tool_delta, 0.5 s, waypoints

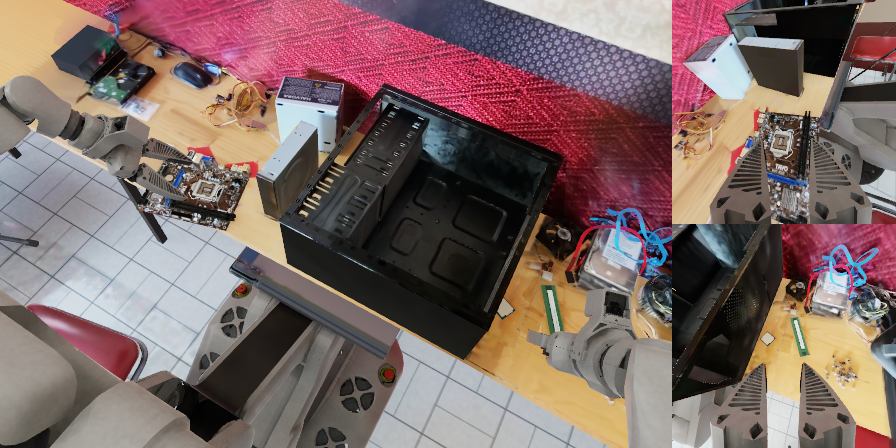R 381 837 263, 7 91 41, 97 4 -25, 63. L -338 873 641, 60 80 10, -2 13 -99, 79. Camera 957, 0 86 51, 100 0 0

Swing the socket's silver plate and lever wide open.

R549533551500483487492 L488485514483495510489
